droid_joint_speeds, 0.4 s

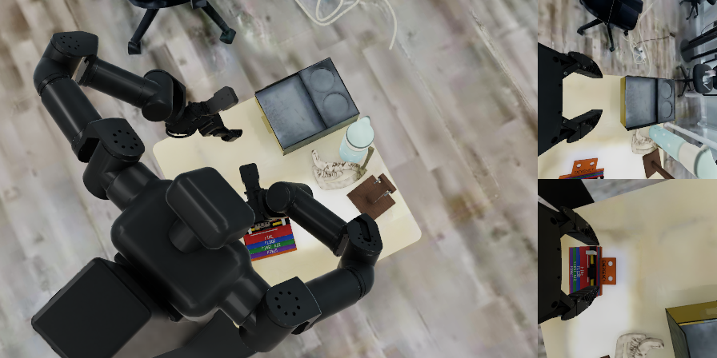R joints -57 -18 107 -97 -113 50 -58, 183 -8 52, 0 0 -100, 85 -53 0, 92. L joints -48 76 -95 -125 83 16 36, 331 241 133, 49 -18 -86, -34 -94 0, 75. Camera 9 -213 1981, 14 14 -98, 69 -72 0

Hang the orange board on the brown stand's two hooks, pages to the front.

[-0.03, 0.04, 0.00, 0.11, 0.03, 0.03, 0.08, 0.11, 0.00, 0.00, 0.00, 0.00, 0.00, 0.00, 0.00, 0.28]
